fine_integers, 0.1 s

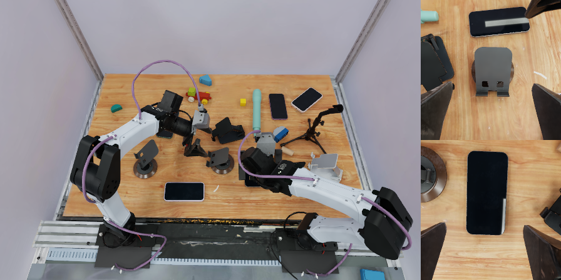R 218 -141 97, 70 3 -72, 4 -100 0, 91. L 293 33 149, -11 -89 -45, -99 12 0, 91. Camera -182 2 959, 51 2 -86, 2 -100 -1
21763,-14105,9726,-28989,-574,-11775,9071,29260,3320,14851,14279,-16181,8831,9085

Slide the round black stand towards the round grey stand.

21941,-14003,10103,-28947,-555,-11889,9100,29282,3326,14872,14274,-16185,8849,9100
